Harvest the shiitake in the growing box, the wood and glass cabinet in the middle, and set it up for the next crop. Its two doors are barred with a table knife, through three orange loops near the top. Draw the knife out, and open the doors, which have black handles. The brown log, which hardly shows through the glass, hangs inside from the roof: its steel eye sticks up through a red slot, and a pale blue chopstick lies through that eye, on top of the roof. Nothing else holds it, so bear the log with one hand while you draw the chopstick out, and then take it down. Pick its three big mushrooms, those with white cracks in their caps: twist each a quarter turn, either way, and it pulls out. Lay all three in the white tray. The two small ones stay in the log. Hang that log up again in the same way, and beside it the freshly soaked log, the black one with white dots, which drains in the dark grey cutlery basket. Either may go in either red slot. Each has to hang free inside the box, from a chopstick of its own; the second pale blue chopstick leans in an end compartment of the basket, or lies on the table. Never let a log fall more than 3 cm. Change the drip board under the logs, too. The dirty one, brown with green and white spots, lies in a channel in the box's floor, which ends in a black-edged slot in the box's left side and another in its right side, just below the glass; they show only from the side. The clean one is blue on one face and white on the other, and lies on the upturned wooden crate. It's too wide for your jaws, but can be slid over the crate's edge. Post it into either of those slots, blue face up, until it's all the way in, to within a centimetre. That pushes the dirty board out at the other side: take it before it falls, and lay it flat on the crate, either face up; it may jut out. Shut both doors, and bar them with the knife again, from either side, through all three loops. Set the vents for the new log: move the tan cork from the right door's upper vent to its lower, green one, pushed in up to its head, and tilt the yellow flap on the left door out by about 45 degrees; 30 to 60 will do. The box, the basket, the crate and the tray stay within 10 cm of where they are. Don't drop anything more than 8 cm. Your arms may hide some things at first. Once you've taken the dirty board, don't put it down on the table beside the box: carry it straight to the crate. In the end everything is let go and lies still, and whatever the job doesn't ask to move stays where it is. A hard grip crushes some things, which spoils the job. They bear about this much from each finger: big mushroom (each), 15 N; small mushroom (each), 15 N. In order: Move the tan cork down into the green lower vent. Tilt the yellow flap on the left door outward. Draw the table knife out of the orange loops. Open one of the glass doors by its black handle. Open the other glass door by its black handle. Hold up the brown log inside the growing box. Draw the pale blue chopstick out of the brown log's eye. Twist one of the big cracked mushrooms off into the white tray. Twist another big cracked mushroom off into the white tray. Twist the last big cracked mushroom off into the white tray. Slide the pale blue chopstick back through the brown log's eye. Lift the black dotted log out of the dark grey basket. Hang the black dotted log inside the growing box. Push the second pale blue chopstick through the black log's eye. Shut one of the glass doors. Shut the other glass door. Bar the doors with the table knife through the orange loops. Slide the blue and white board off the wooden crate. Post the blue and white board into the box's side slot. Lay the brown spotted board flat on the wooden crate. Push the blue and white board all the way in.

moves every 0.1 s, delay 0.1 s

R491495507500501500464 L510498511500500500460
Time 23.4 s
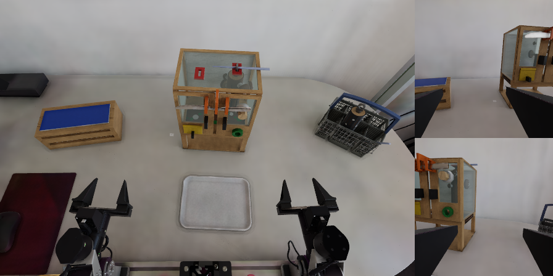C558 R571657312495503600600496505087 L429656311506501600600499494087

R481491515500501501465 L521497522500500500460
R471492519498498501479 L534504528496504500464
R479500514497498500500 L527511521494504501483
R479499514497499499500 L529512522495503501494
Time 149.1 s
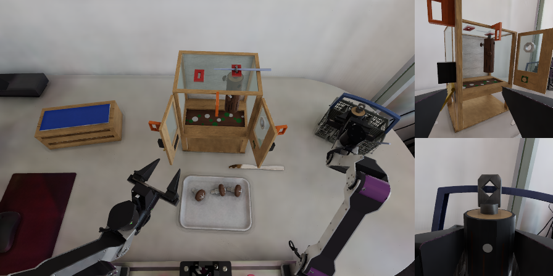C558 R647669385556501583582488444052 L472654323545497589589499455076

L500512499496501503500
L500511499496500502500
L499512499497500502500
R499492498 L499512499497500503500
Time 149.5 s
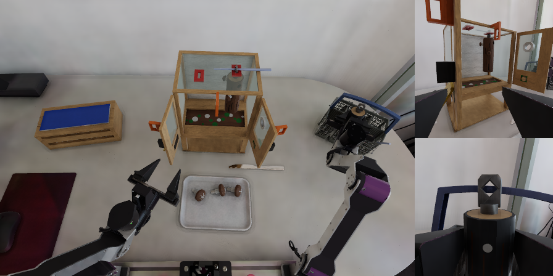C558 R647669385556501583582488444052 L473654323545497589589499455076

R497484496 L499512500497500503500
R498470496 L500512500496500503500
R498458497 L499512499496500503500
R499445499504500498490 L499512499496500503500
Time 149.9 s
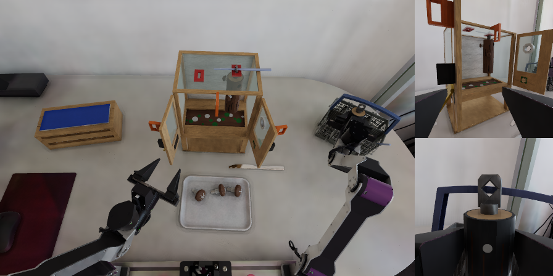C558 R646667384556507583583487445052 L473654323545496589589499455076

R500439501505500498490 L499512499497500502500
R500437501506500497490 L500512499497500502500
R499437501506500497490 L500512499497500503500
R499455501506500498490 L500513500496500503500
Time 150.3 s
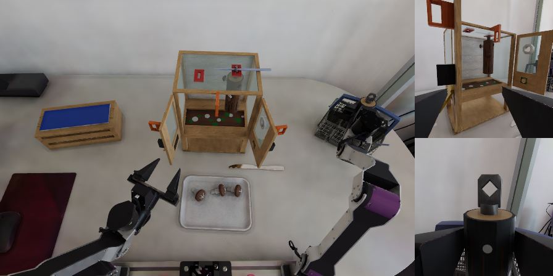C558 R646652384556507582582487445052 L473654323545496589589499455076

R499471501505500498490 L499512500496500503500
R499485500504500498490 L499512499496500503500
R499488500503500499490 L500513499496500503500
R499487500504500499490 L500512499497500502500
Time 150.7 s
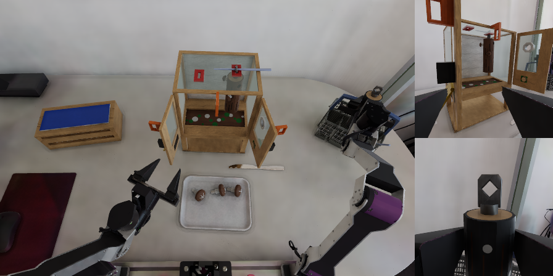C558 R646646384556506583582487445052 L473654323545497589589499455076

R499487500504500499490 L499512499497500502500
R499486500504500498490 L499512500496500503500
R499487500504500498490 L499512500496500503500
R500487500504500498490 L500512499496500503500
